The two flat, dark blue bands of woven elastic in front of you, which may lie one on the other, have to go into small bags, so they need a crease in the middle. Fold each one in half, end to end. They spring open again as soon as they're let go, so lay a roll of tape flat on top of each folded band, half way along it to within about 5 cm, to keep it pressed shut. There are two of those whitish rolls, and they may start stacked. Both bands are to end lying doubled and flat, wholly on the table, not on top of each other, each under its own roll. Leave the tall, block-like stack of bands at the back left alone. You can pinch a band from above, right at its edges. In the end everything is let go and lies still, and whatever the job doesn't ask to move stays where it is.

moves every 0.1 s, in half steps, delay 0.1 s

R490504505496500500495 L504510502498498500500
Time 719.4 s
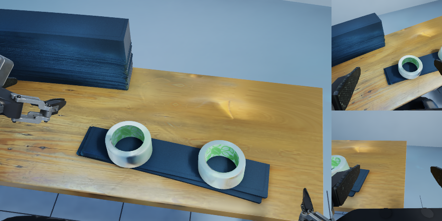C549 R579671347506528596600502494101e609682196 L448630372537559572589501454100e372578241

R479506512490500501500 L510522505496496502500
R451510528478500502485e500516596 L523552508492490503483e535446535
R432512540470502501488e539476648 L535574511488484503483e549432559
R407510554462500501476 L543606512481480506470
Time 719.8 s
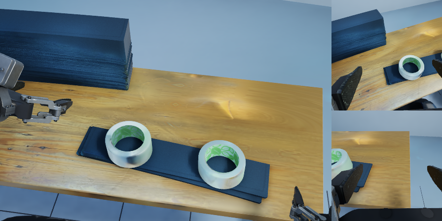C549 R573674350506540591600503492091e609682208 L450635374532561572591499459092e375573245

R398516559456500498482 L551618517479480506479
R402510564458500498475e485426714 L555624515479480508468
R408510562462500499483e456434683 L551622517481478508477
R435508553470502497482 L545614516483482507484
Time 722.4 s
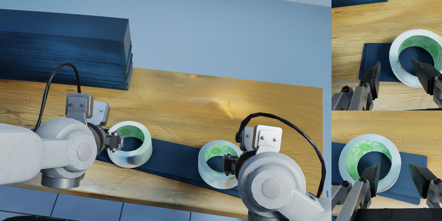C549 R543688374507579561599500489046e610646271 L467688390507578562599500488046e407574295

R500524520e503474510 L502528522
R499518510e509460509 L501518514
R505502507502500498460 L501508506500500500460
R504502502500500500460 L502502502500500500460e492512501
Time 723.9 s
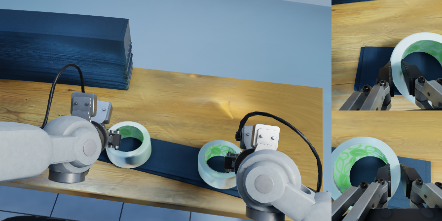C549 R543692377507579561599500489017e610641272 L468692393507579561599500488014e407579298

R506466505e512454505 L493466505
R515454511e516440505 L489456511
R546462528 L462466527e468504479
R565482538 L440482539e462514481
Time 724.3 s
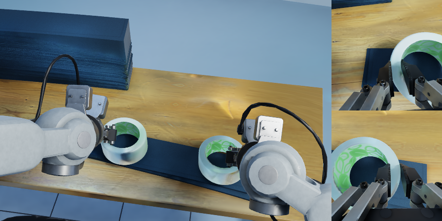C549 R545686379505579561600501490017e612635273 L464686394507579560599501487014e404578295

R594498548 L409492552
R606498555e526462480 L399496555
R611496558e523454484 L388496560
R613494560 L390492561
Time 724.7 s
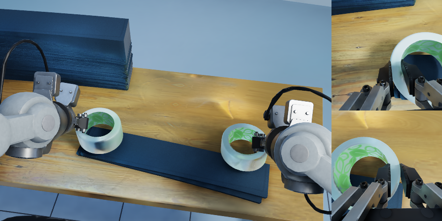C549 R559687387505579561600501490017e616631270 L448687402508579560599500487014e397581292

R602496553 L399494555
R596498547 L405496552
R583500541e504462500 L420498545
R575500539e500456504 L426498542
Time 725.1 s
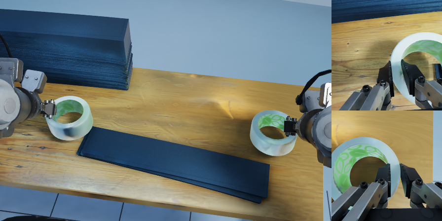C549 R577687397505579561600501490017e617627269 L430687411507579561599500487014e394584291

R562510528 L445512531
R544522520 L460522527
R519532508 L481530514
R508532503e495480506 L491528509
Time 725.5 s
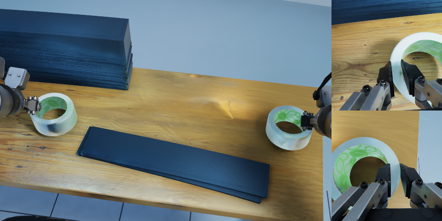C549 R587691402507579561599500489017e617622270 L420691416507579561599500488014e393587292

R502522500e495470506 L501518506e511504513
R508508503 L503510508e511500509
R508504501500500498520 L501504506500500500523
R508502499500500498520 L500502502500500500523
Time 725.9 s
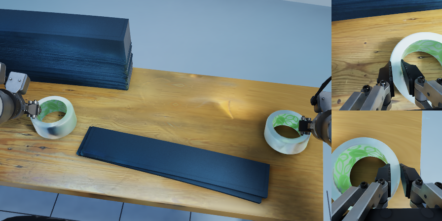C549 R586694402506579561599500489018e616620271 L419694417507579561599500488015e395588294

R506502499500500498517 L500502500500500500519
R504500498500500500505 L502500502500500500506
L504500502
R504500498
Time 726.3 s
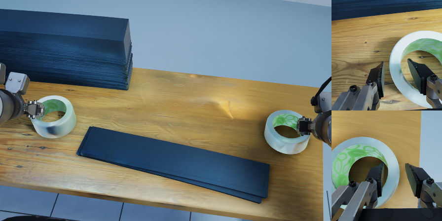C549 R587695402507579561599500489035e616620271 L419695416507579561599500489035e395588294

hold
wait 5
R499472492 L499470492
R497442484 L497442484
R495430484 L504432482
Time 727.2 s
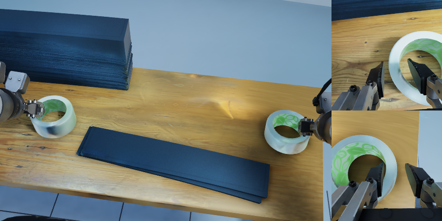C549 R587692401507580560599499489035e617618270 L419692416506579561599500489035e394587293

R489440485e509454487 L508444481
R476472474502502500500e507462489 L532472477500506498506
R471490465502504500500 L552490475502508496506
R445514443502506502500 L585502465502510496505
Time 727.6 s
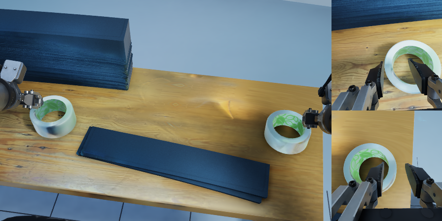C549 R585682396508579561599500487035e619612267 L423682412508578561599500487038e392582288

R432518430502508502500 L610502459501512494500e514482501
R411526418502506504505 L620510456501514494500e519484510
R409524416502506504505 L608518459502514496500
R419524421502504504505 L583534465500510496500
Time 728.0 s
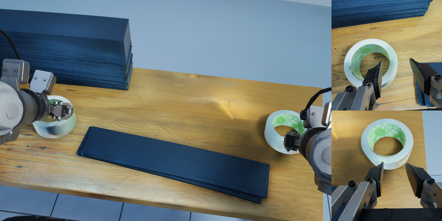C549 R571686381511577562598502479039e622614264 L445684405516576562598497479041e394580289

R424520429502504504500 L565542472498508498500
R443516443502504502500 L540534479
R448512453502502502500 L525522486500504498500
R467508469 L513510493
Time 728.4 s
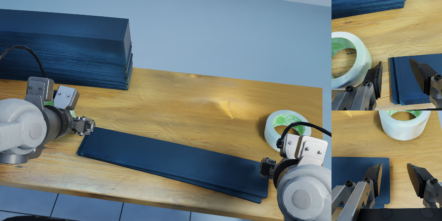C549 R561689370512577563597504476041e622616264 L453689402519576562597495476041e396581292

R478508480e498518504 L505506494
R491504491e498516502 L502502496
R494502495
hold
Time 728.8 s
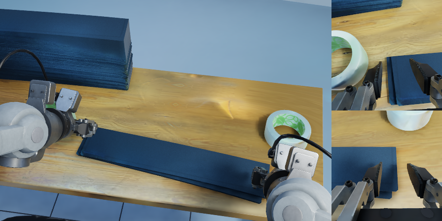C549 R557690367512577563597505476041e622618264 L454690401520576562597495475041e396582292

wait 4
R500516500 L502516502
R500530502500502500500 L502528502
R500536500 L500534502
R500530500 L500526504
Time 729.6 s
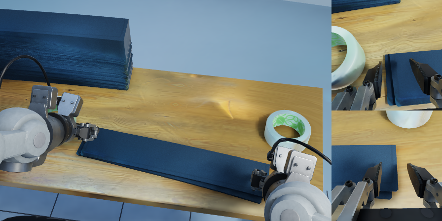C549 R557694367512576563597505476041e621619265 L455695401520576561597494475041e397583293

R502522500 L502520504
R500514500 L500510502
R500512502 L500508502
R498514504 L500510504
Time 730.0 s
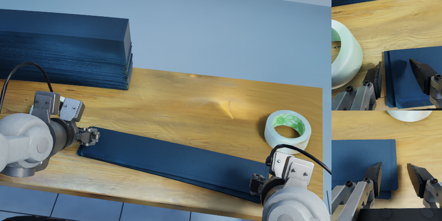C549 R557697367512576563597505476041e621621265 L455697401520576561597494475041e398585295

R500518502 L500516502
R500518500 L498514502
R500514500 L498512502
R500510500 L498512500
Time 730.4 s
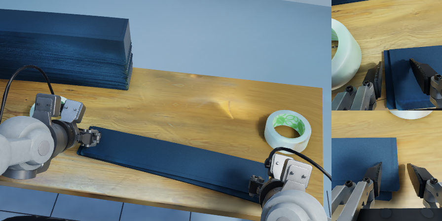C549 R557699367512576564597505476041e621622265 L455699401521576562597494475041e398586296

R500510498 L498510498
R500510498 L496510498
R500508498 L496510498
R500508498 L496510498
R500510498 L496510498
R500510498 L496510498
R500508498 L496510496
R500500498 L496500498
R500492498 L494492497
R500494500498500500460 L494494497498500502460
R500496502500500500460 L496496500498500502460
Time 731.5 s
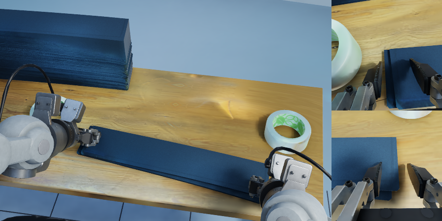C549 R557699367512577563597505475035e621622265 L455698401521576562597495474035e398585296

R500498502500500500471 L496500500498500502470
R500498502500500500490 L498498502500500500490
R500498502500500500491 L498498502500500500491
R500496502500500500491 L498498502500500500491
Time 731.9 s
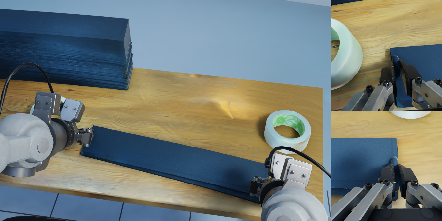C549 R557698367512577563597504476009e621621265 L455698401521577561596495474009e398585295

L498498502500500500491
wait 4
R500498500500500500517 L500498500500500500517
R500494500500502500517 L500496500500500500517
R500494500500502500529 L500496500500500500529
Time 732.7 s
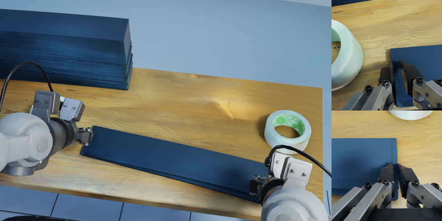C549 R557698367512577563597504475016e621621265 L455698401521577561596495474015e398585295

R498498500502500502519 L500498500500500500519
R500500500500500502511 L500498500500500500511
hold
hold
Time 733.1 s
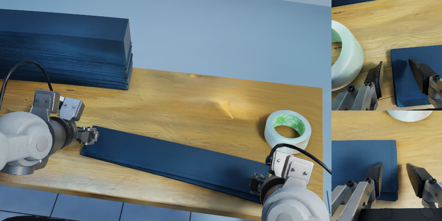C549 R557697367512577563597505475039e621621265 L455697401520577561596495474038e398585295

hold
hold
R500500500500500500461 L500500500500500500461
R500500500500500500461 L500500500500500500461
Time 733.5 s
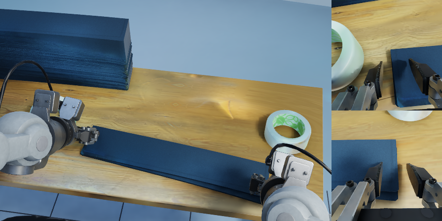C549 R557697367512577563597505475033e621621265 L455697401520577561596495474033e398585295

R500500500500500500473 L500500500500500500473
R500500500500500500492 L500500500500500500492
R500502500500500500492 L500500500500500500492
R500502500500500500492 L500500500500500500492
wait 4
R500490500 L500470500
R498482500 L502442500
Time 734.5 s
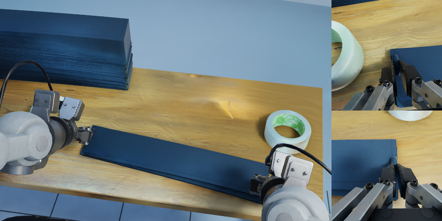C549 R557697367512577563597505475008e621621265 L455697401520577561596495474009e398584295

R498476502 L504428502
R498482502 L502452502
R498484502 L502462502
R498484500 L500466500
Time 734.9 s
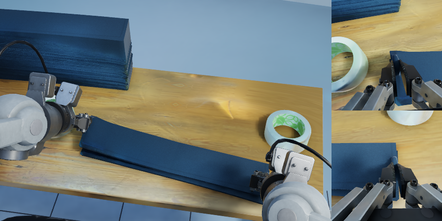C549 R557694367512577563597505475008e621620265 L455686401521577561596495474009e396580291

R498482502 L502464502
R498486502 L502470502
R498488502 L502476500
R498490500 L502480500
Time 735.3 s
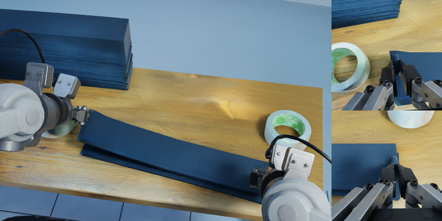C549 R556692367512577563597505475008e621619266 L455679401520577561596495474009e396577289

R500490502 L502484500
R500490502 L502484500
R498490500 L502484500
R500490502 L502484500
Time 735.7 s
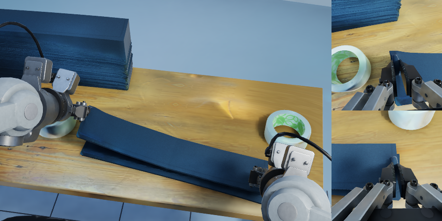C549 R556691368512577563597505475008e620618266 L455677401520577561596495474009e396576288

R500492500 L502492500
R500494500
hold
hold
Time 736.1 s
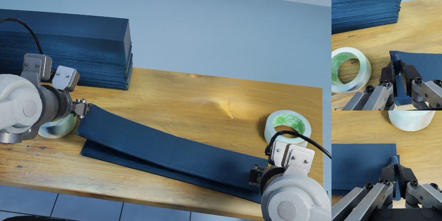C549 R556690368512577563597505475008e620618266 L455675402520577561596495474009e395576287

R497486506 L504470504
R493478511 L507440507
R492470517 L511418515
R492480525 L516420522502498498492
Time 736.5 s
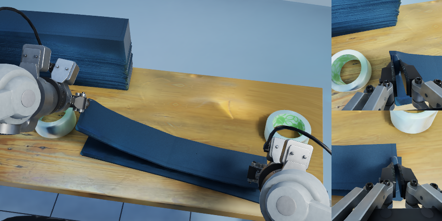C549 R555688369512577562597505475008e619617267 L456669402520577560596495474009e396574286

R487488533502500502492 L520426526
R485496535 L522428526502500498492
R484498541501500506492 L527432531501500494492e536468503
R480502546503498508492 L533434535501500492492e543468510
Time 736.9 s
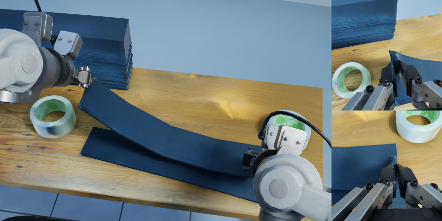C549 R551685376510577563597507476008e616617271 L462654406523577560596491475009e401568286

R481504551503500508492 L531436537501498494492
R479506552501500508492 L535444539499498492492
R475504556501500510492 L547450540499500490492
R477502558503500512492 L549456540499500488492
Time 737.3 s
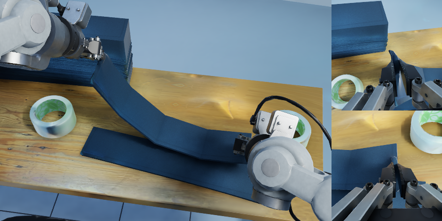C549 R547686385506576565596513477008e612618275 L468644412526576559596487476009e407565288

R475504558503500514492e476528520 L555464539499498488492
R475506558503500514492e474530520 L559472537497498486492
R471506558503500514492 L563478536497500486492
R471512552505500514492 L563494532497500486492
